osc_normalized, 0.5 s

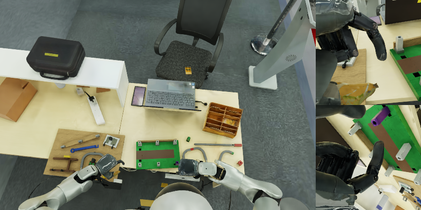R 277 -97 136, 15 15 -98, -2 99 15, 35, tips 26 107 127, 18 148 136, 2 107 74, -19 110 78, -39 109 74. L 288 246 118, 2 -41 -91, -90 39 -19, 36, tips 55 -109 117, 60 -152 130, 28 -105 68, 7 -114 72, -12 -119 68. Camera 74 43 1320, 46 1 -89, 5 -100 1

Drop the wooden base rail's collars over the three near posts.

[-0.296, -0.119, 0.170, 0.186, -0.086, -0.096, 0.13, 0.000, 0.000, 0.000, 0.000, 0.000, 0.000, 0.000, 0.000, 0.000, 0.000, 0.000, 0.000, 0.000, 0.000, 0.000, 0.281, 0.335, -0.048, 0.215, 0.065, 0.297, 0.16, 0.000, 0.000, 0.000, 0.000, 0.000, 0.000, 0.000, 0.000, 0.000, 0.000, 0.000, 0.000, 0.000, 0.000, 0.000]
